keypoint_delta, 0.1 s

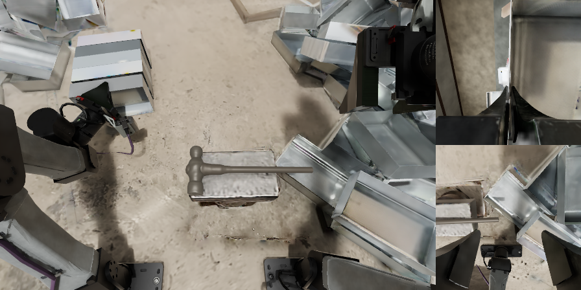R 262 257 202, 0 89 45, 100 0 0, 87. L -307 433 391, 42 -2 91, 0 100 2, 3. Camera 559, 2 90 44, 100 -2 0

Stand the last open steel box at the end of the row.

R500500500500500500500500500 L500503511498499501498508502
